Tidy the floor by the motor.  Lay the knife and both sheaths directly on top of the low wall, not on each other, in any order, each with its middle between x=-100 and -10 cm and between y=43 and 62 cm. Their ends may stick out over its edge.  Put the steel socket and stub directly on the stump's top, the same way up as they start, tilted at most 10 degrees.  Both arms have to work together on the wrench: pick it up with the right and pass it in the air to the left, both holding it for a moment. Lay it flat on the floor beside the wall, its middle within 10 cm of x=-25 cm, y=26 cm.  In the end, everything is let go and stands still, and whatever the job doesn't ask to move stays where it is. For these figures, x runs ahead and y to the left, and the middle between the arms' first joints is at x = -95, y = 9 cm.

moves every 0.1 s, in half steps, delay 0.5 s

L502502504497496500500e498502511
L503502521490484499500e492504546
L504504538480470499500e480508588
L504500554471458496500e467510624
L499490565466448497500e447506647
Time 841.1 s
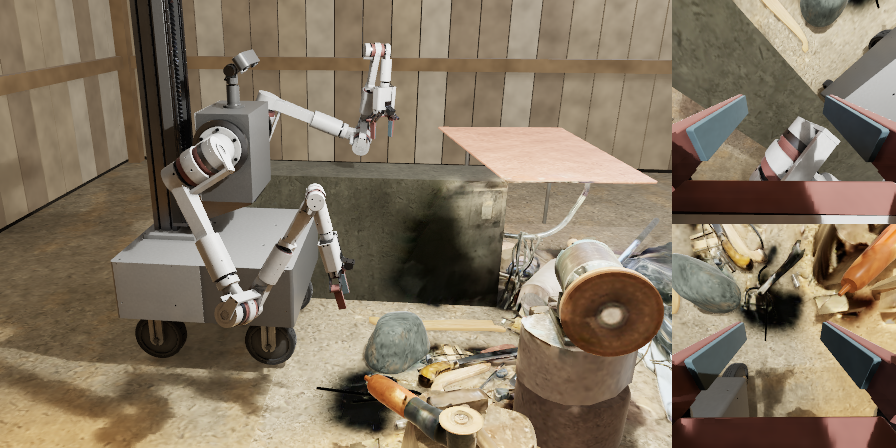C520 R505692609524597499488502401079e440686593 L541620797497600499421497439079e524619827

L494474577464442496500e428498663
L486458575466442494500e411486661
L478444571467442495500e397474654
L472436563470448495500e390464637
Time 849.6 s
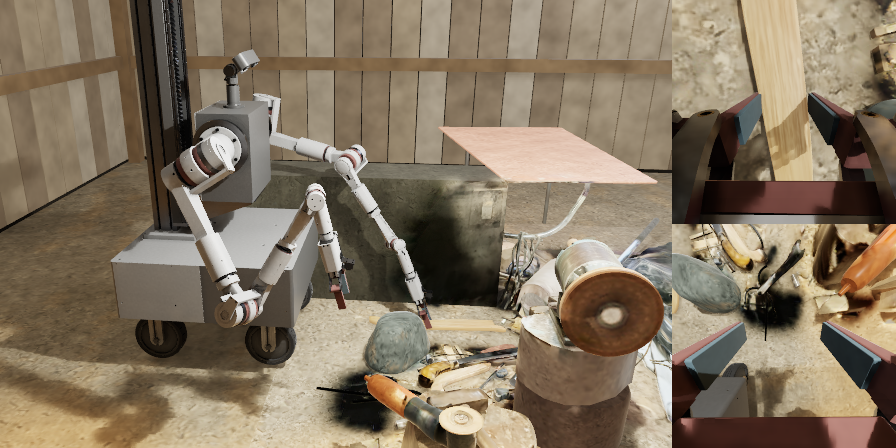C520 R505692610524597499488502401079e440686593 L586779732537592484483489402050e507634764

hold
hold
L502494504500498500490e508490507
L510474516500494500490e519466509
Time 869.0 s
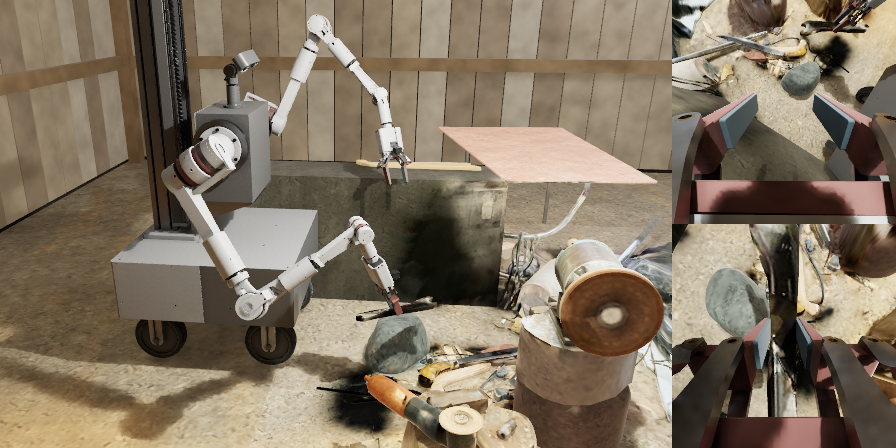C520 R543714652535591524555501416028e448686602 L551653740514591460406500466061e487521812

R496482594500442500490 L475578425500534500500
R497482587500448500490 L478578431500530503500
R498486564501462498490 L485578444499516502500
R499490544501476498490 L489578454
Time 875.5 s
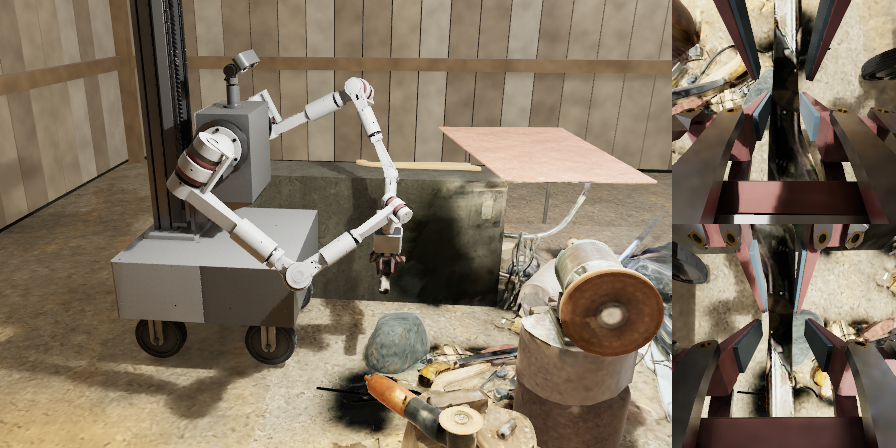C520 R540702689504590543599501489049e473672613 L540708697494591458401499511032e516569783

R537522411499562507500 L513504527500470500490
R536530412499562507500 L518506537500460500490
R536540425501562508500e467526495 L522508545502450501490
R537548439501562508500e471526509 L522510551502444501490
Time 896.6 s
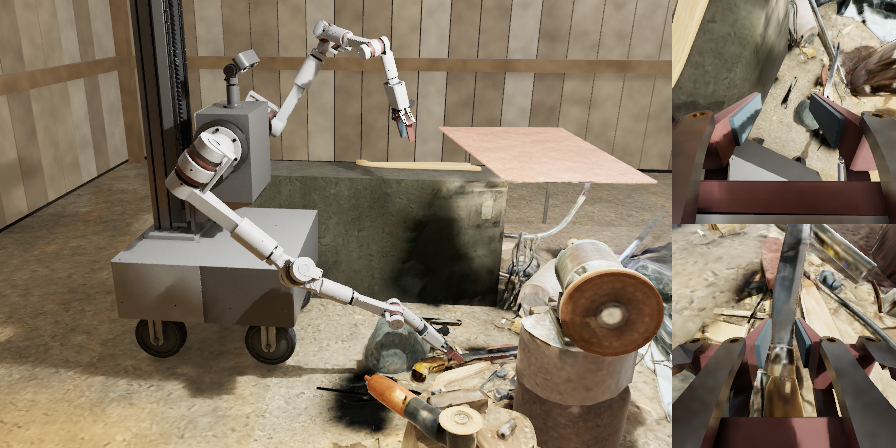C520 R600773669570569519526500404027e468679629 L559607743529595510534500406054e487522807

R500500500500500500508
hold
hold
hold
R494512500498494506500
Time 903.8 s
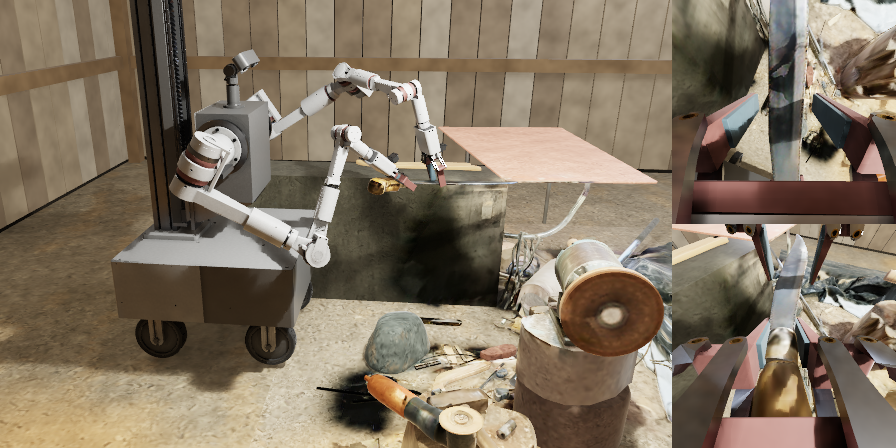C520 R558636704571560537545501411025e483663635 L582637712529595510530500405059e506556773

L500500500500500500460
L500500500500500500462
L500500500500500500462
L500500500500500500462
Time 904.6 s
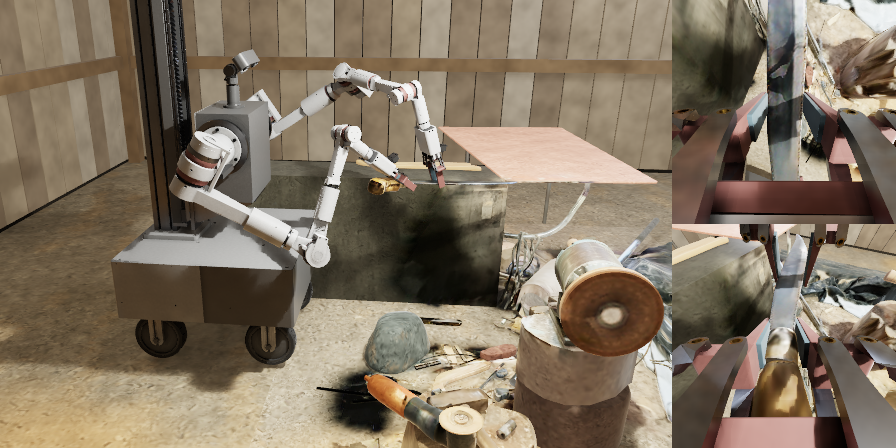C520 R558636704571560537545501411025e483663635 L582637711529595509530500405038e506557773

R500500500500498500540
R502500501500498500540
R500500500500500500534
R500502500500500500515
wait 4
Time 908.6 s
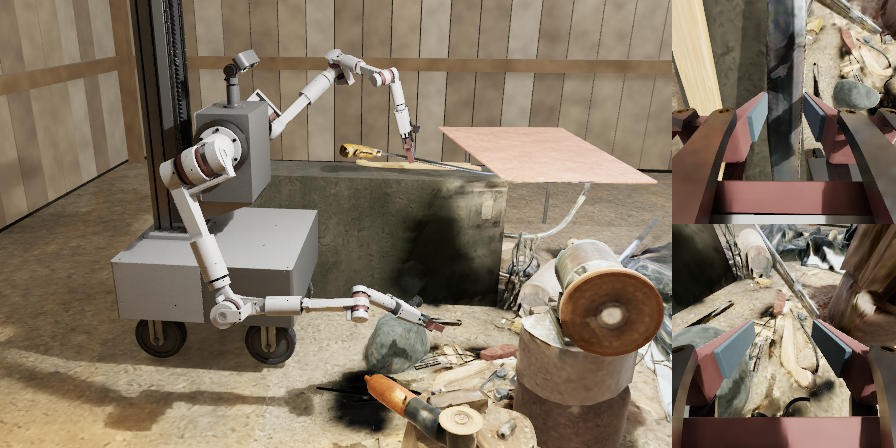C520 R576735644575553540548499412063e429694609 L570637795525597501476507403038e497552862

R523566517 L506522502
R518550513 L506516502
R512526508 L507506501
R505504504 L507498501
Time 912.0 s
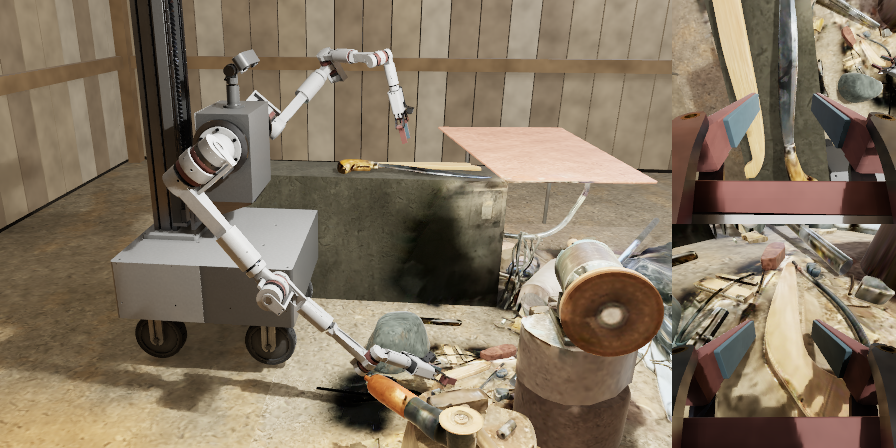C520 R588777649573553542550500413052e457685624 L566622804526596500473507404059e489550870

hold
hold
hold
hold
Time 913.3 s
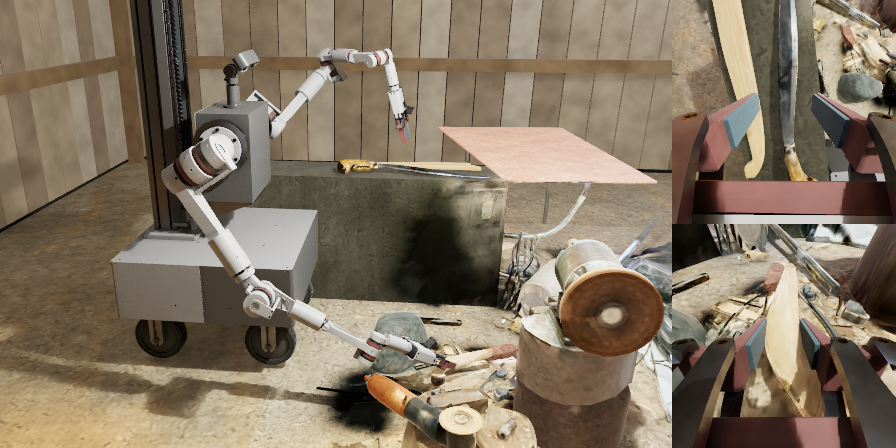C520 R586755650573553543550501413036e443691617 L566622804526596500473507404059e489550870

R455392546498486499466
R455392546500488500466
R457388547500488497466
R455390549498486499490
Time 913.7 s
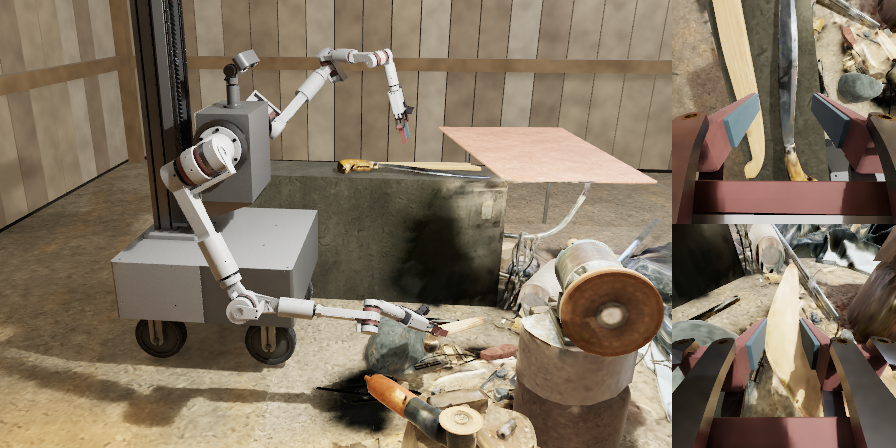C520 R578733658569553549558501418035e435693611 L566622804526596500473507404059e489550870

R457390547500486500490
R458386546500486497490
R457388547500486497490
R458388548500486497490
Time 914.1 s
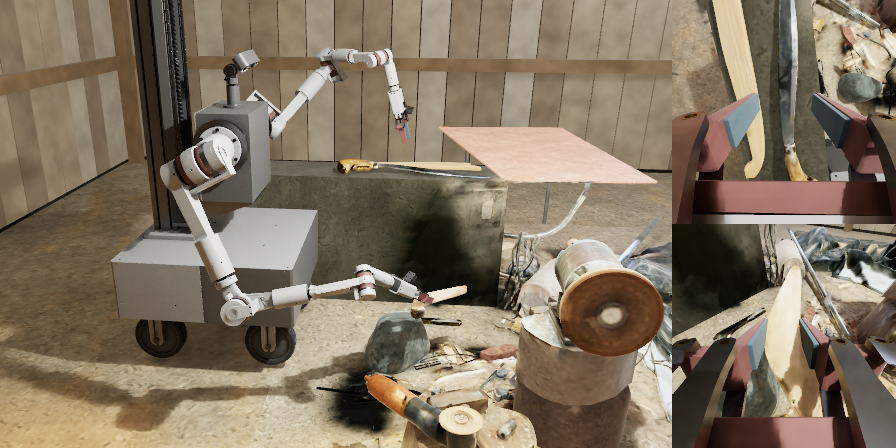C520 R565708670562554556567501425034e435692608 L566622804526596500473507404059e489550870

R458386548500486497490
R455388549501486498490
R458386548501486498490
R457390553498486499490
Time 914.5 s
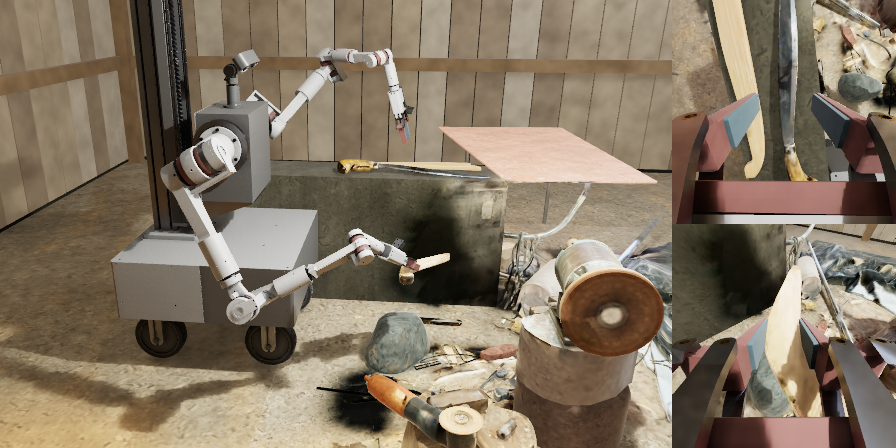C520 R557688679557554562573501432034e441690607 L566622804526596500473507404059e489550870

R455390559500486497490
R450398568500484497490
R446408575500482497490
R443422588501482498490
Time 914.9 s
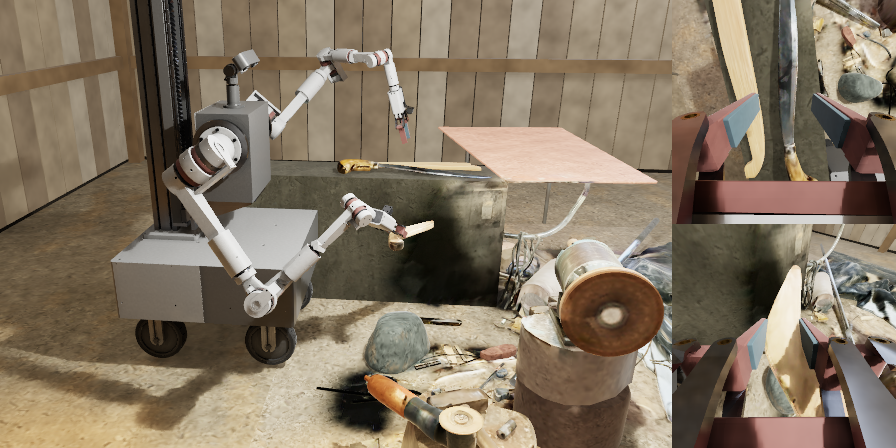C520 R547664690550554568580501440034e454685610 L566622804526596500473507404059e489550870

R441432597501482498490
R437448604501480498490
R436462608501480498490e523474586
R435478613500480500490e511484586
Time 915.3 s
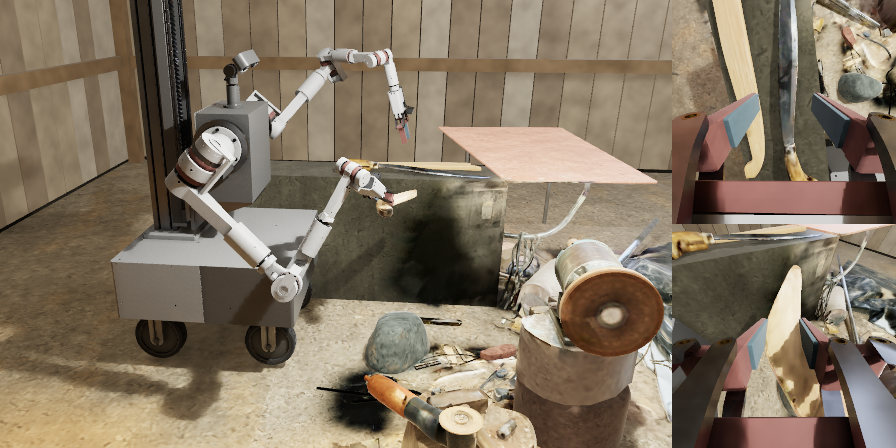C520 R536643704542554573587501450034e469676618 L566622804526596500473507404059e489550870

R435488618500482500490
R436498617500482500490
R436502614500480500490
R436504614500482500490
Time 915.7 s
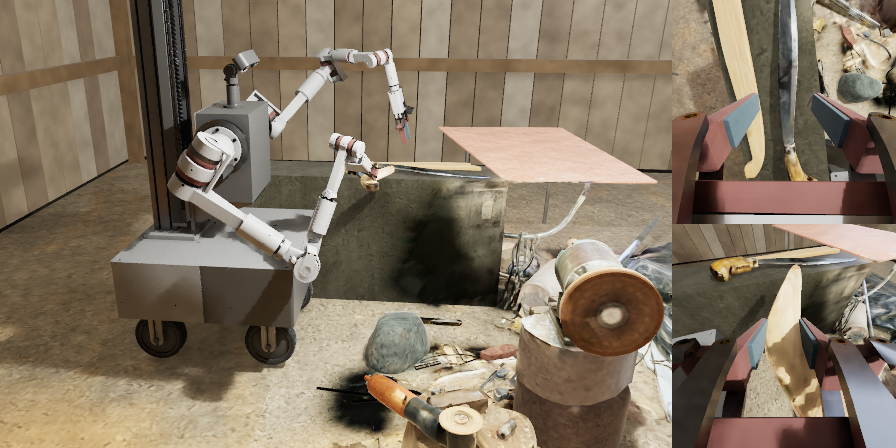C520 R522632725531553579593501463034e477669633 L566622804526596500473507404059e489550870

R438504615500482500490e504480548
R436504614498482499490e509474542
R439508611498482499490
R437504612500482500490
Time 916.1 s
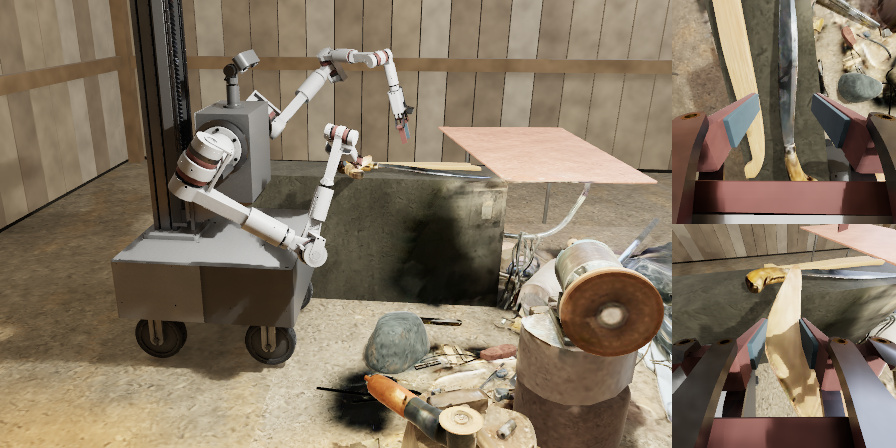C520 R509631750520553582597501476034e478665649 L566622804526596500473507404059e489550870

R436504614500482500490
R444518599500482500490e524460518
R455536583498484499490
R473550553498492499490
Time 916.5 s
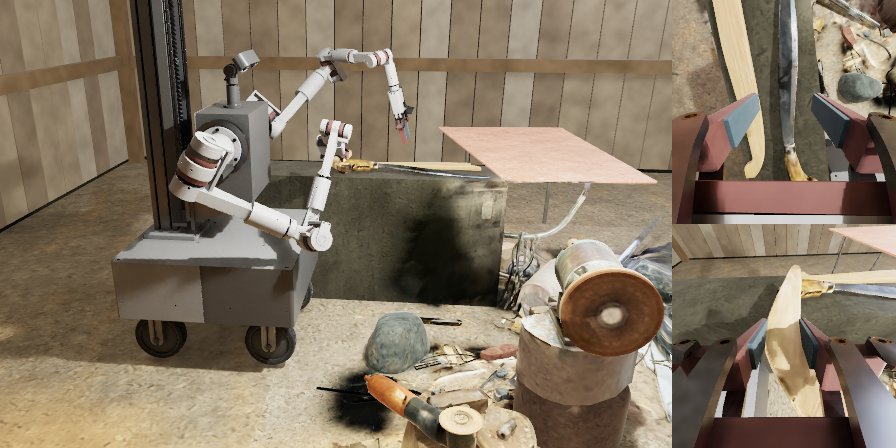C520 R496632775509553584599501489034e478661660 L566622804526596500473507404059e489550870

R485560529
R491550516
R495546509
R498532506
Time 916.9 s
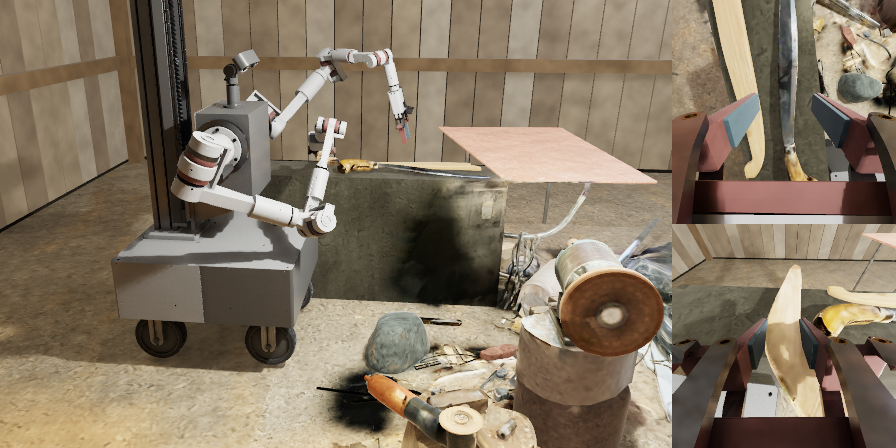C520 R484635797498553585600500502034e479656667 L566622804526596500473507404059e489550870

R497520503
R500508500
hold
hold
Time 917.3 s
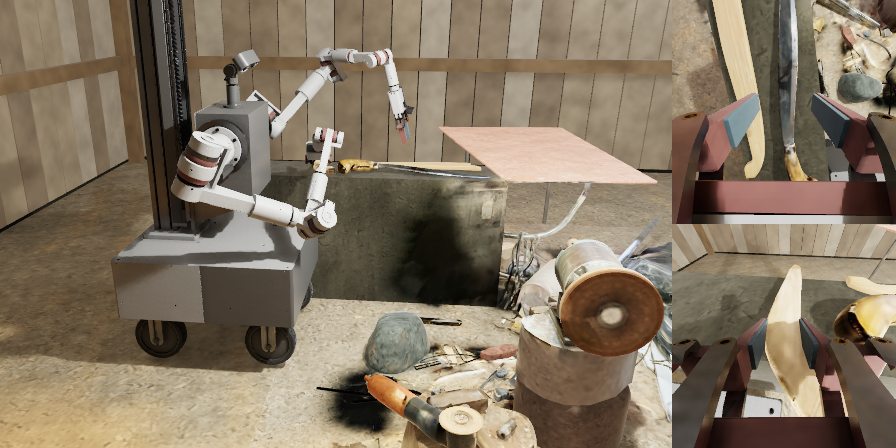C520 R482646802498553585600500503034e478658666 L566622804526596500473507404059e489550870

hold
R502498501500500500528
R502500501500500500528
R500500500500500500525
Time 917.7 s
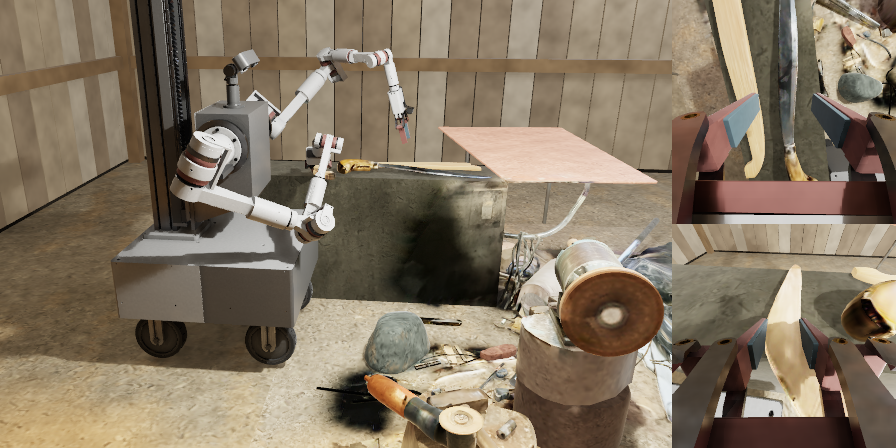C520 R482649802498553584600500503034e477660666 L566622804526596500473507404059e489550870

R500500500500500500507
hold
hold
hold
hold
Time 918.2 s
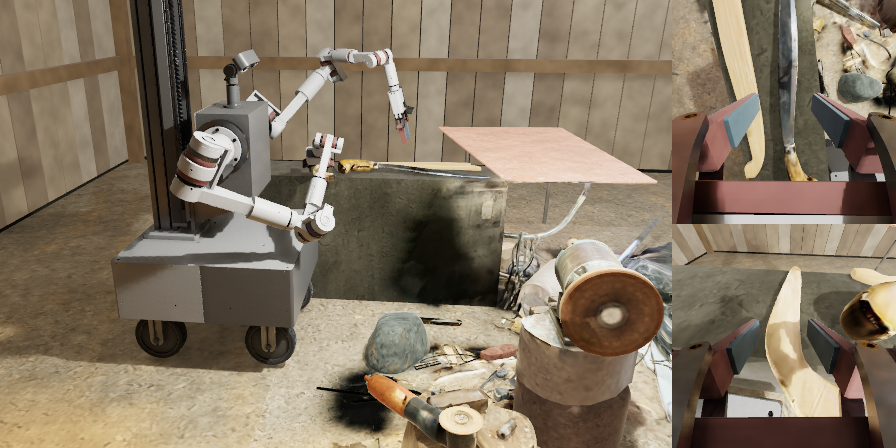C520 R482648802498553585600500503061e477659666 L566622804526596500473507404059e489550870

hold
R499474492
R500448484
R507426461
R513414440
R520424425
R524438417e519488474
R522456435e509496484
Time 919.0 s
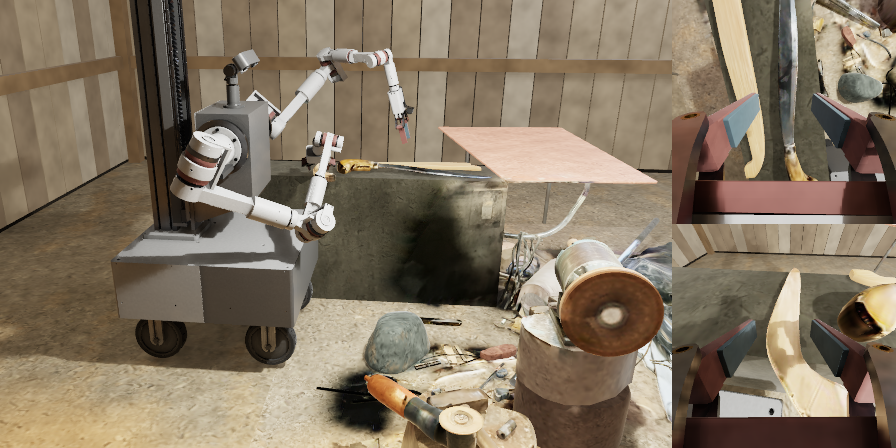C520 R482641799498553585600500503061e480656665 L566622804526596500473507404059e489550870

R514466456
R507484477
R502496494
hold
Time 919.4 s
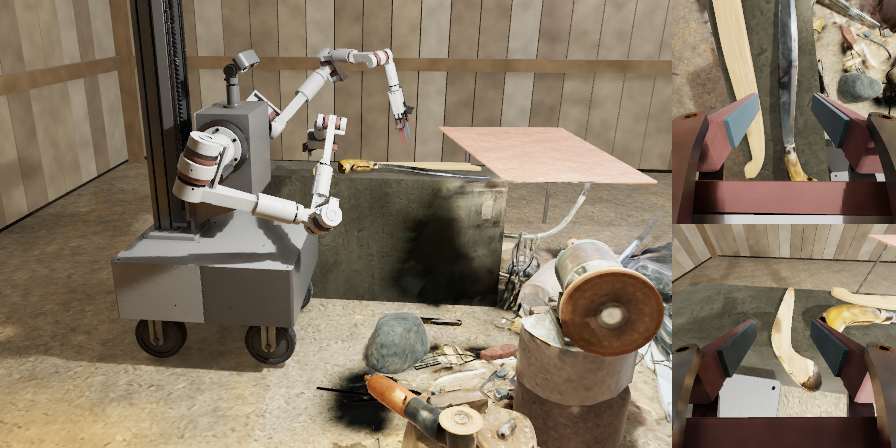C520 R485626784498553585600500502061e485652661 L566622804526596500473507404059e489550870

hold
hold
hold
hold
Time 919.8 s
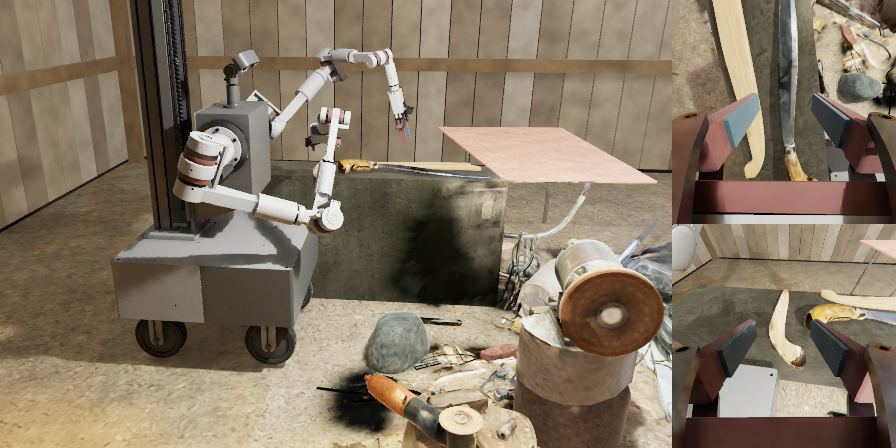C520 R487623779498553585600500502061e486651659 L566622804526596500473507404059e489550870

hold
hold
hold
hold
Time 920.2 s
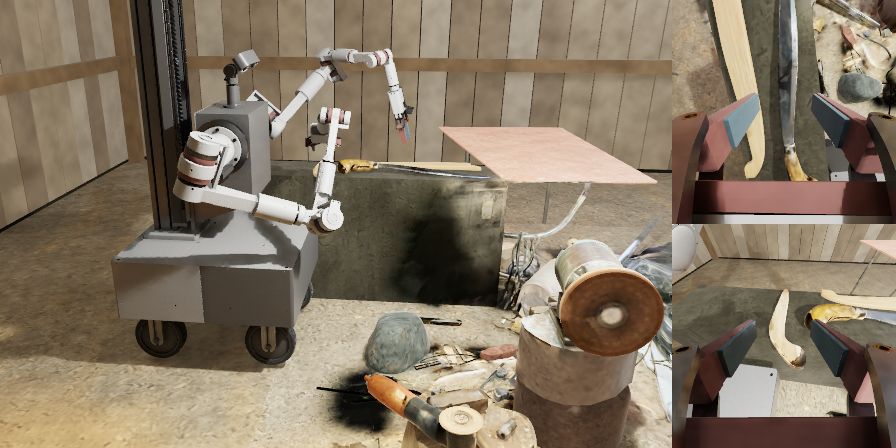C520 R487623779498553585600500502061e486651659 L566622804526596500473507404059e489550870

hold
hold
hold
hold
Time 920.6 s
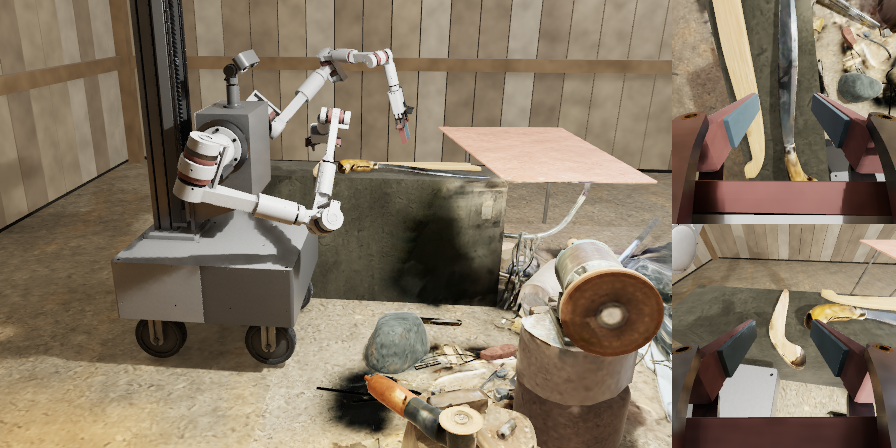C520 R487623779498553585600500502061e486651659 L566622804526596500473507404059e489550870

done
